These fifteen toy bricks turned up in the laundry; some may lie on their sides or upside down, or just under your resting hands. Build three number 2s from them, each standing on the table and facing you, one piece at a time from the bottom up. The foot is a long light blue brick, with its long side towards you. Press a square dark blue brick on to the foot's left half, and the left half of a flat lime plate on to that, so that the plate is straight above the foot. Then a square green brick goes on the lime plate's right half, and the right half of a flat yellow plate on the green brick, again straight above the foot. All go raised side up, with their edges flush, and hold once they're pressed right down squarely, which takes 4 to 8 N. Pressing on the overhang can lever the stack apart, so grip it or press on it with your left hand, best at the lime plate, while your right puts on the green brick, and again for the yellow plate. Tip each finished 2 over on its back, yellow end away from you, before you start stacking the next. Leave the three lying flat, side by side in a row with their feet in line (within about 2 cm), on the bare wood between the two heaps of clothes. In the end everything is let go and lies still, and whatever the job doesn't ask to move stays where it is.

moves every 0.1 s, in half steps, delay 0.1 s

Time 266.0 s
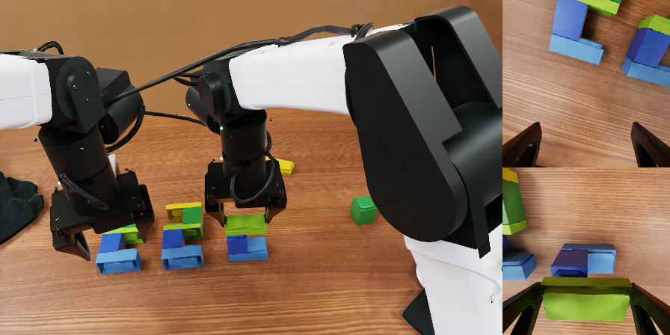C542 R496615352497600502600503506062 L453606334500600500593500537072

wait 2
R501504501499500499490
R501508501
R501508501499498499490
R501506501
R500506500499498499490
R501510499
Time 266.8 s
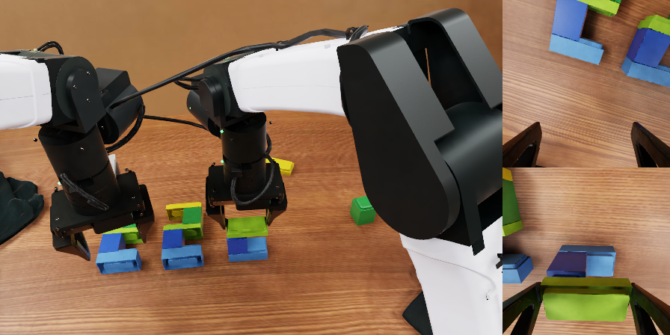C542 R496617352498600501600502507062 L453606334500600500593500537072

R501514499494500497490
R503514497
R503516497494500497490
R504522493493500496490
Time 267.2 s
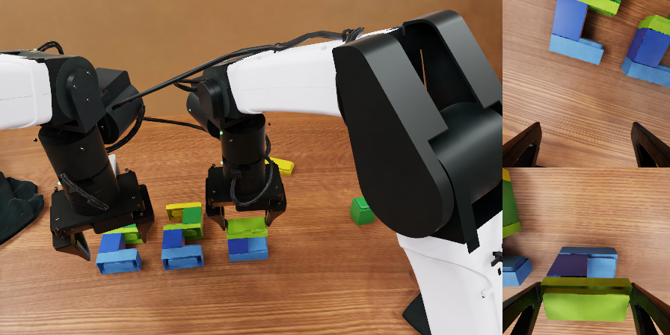C542 R496618352498600500600502507062 L453606334500600500593500537072

R504520493493500496490
R504518493493500496490
R504522493494500497490
R504528493494500497490
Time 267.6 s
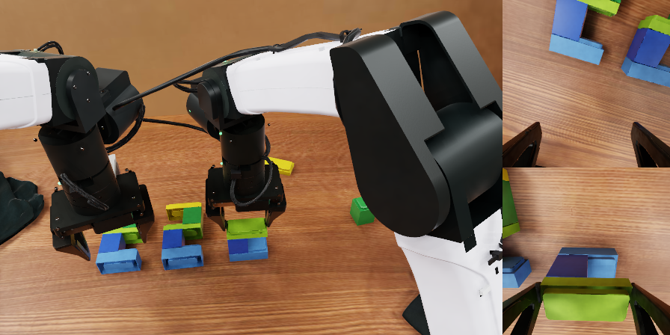C542 R496618352498600500600502507062 L453606334500600500593500537072

R504528493494500497490
R506528492494500497490
R504528490493500496490
R506528489493500496490
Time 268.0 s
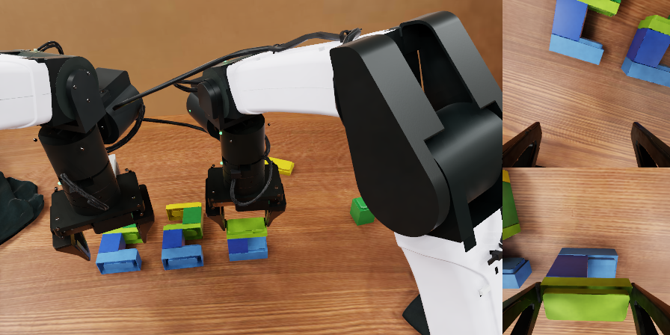C542 R496618353498600500600502507062 L453606334500600500593500537072

R504528490493500496490
R504528490493500496490
R504528490493500496490
R504528490493500496490
R504528490493500496490
R504528490493500496490
R504528490493500496490
R504528490493500496490
R504528490493500496490
R501512496496500499514 L516500496504504501500
R499494501500500500509 L533500490507506504500
R499492501500500500515 L548500486523516512500
R497482503503500503509 L561500485537524517500
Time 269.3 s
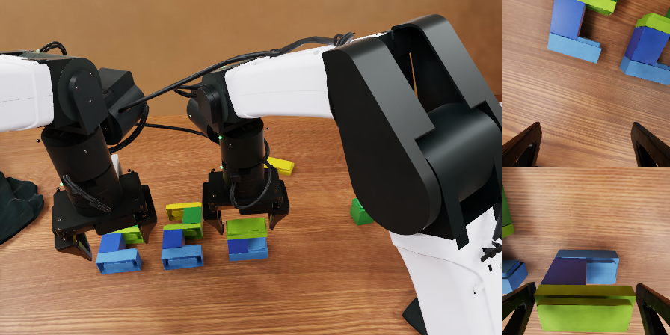C542 R496620352499600499600501507073 L455606334499600503594500535072

R493442510511500509519 L558498482554530523500
R489406517520500514514 L551496486565532529500
R489396517524500516507 L540496489573532532505
R489392517525500517500 L533496493577528533505
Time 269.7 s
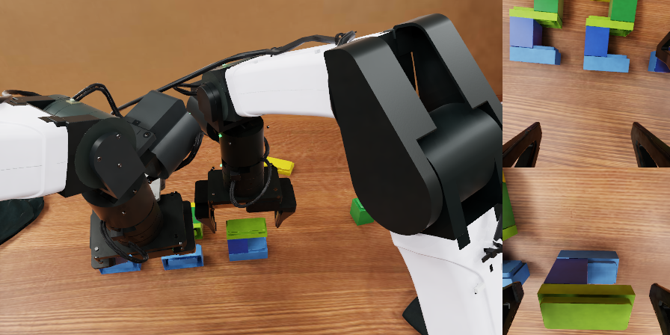C542 R496618353498600501600502507093 L468606332496594535599498515073

R493400510518500513500 L526496495583520531507
R499410504511500509500 L523494495587516529505
R525408509508498506500 L520504492586508528508
R551398517508494506500 L518514490586500528506
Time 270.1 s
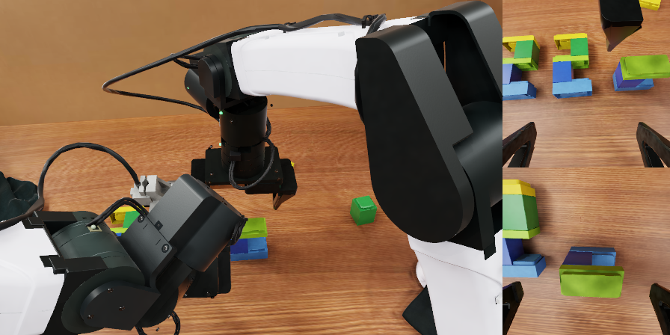C542 R496610354495600505600505507093 L478606331501566575600499500082

R597404534508490506485 L516516490575490522507
R625412545508482503485 L511524486563484522505
R647458544500476500484 L527516493545484517500
R649498541492472497491 L544518496525486520500
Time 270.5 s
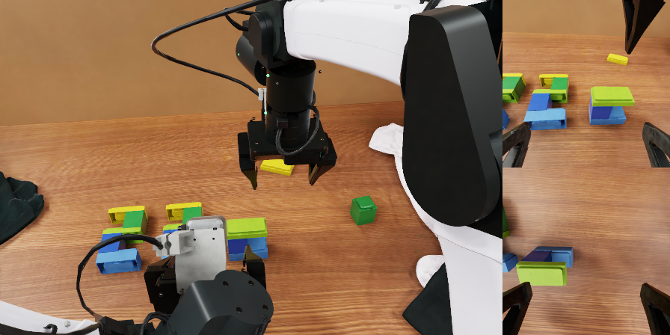C542 R514602360497600503600502507077 L487606331501528596600493501090

R641520535492470497500 L556534523511490517500
R633532535492468497500 L574538553508494506500
R599544526494472500500 L549552567503496506500
R569550522500478500500 L519558571500498508500
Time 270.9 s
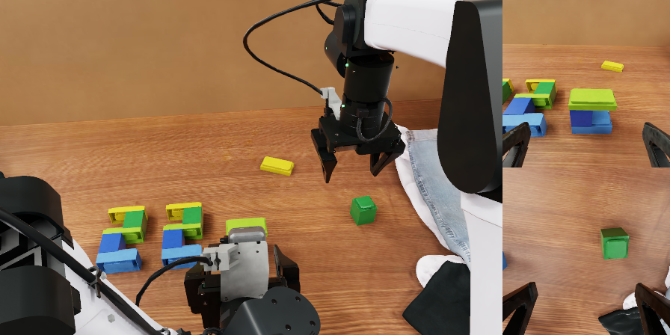C542 R540608367500600496599501515071 L496611336495519598600497506090

R530542510501482501500 L507544555499500507500
R507540490496488501500 L510534538497506508500
R497524486494492500500 L515522519497508506500
R497510486496496501500 L517518509497508506500
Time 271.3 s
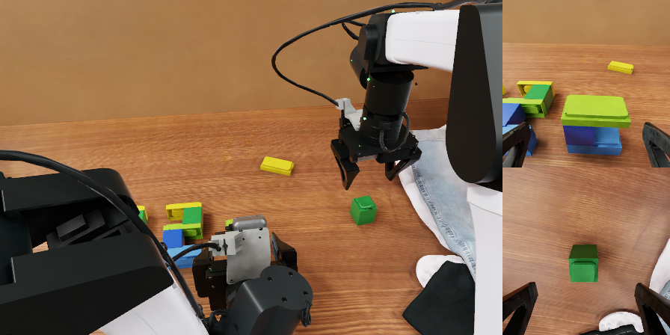C542 R547615371500600498598501522071 L495615344491518598600498509090

R497502489 L518516504497506503500
R497500489 L517516503497506503500
R497500489 L516516504499506501500
R497500489 L514516503497506503500
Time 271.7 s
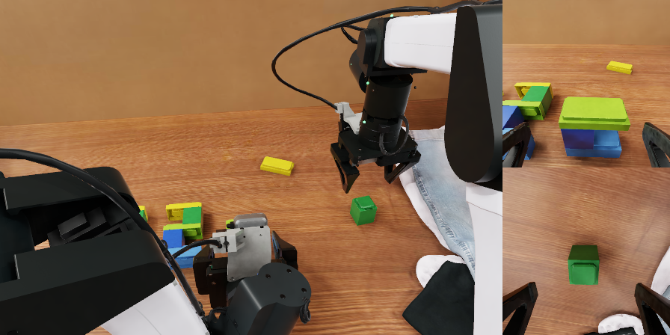C542 R547616370500600497597501523071 L495616345492518598600499508090

R496496493 L511514503
R496494496 L507506501
R496492499 L504506501
R497492497 L500504500
